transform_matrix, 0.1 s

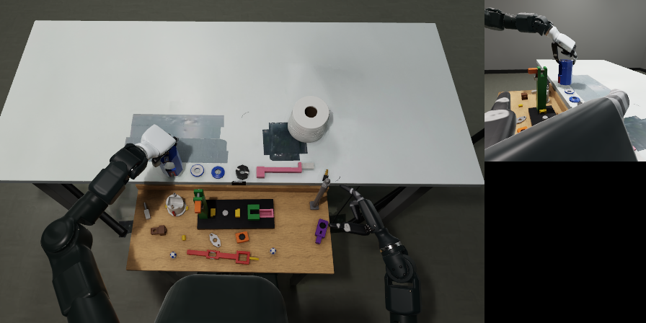R 422 -280 198, 30 95 2, 95 -30 8, 97, tips -13 46 193, -3 161 188, -19 101 133, -40 110 125, -61 122 120. L 592 225 126, -10 -23 -97, 85 -53 4, 68, tips 62 73 159, 54 172 156, 50 112 118, 72 114 107, 94 120 97. Camera 77 -37 1145, 44 2 -90, 5 -100 0
right matrix: -0.080 0.951 0.300 0.422 0.001 -0.301 0.954 -0.280 0.997 0.077 0.023 0.198; gripper: 0.097; thumb: -0.013 0.046 0.193; index: -0.003 0.161 0.188; middle: -0.019 0.101 0.133; ring: -0.040 0.110 0.125; little: -0.061 0.122 0.120
left matrix: 0.517 0.850 -0.103 0.592 0.818 -0.526 -0.235 0.225 -0.254 0.037 -0.967 0.126; gripper: 0.068; thumb: 0.062 0.073 0.159; index: 0.054 0.172 0.156; middle: 0.050 0.112 0.118; ring: 0.072 0.114 0.107; little: 0.094 0.120 0.097

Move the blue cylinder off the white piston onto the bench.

right matrix: -0.082 0.950 0.301 0.422 0.001 -0.302 0.953 -0.280 0.997 0.078 0.024 0.198
left matrix: 0.509 0.854 -0.110 0.591 0.823 -0.520 -0.227 0.226 -0.251 0.025 -0.968 0.115; gripper: 0.048
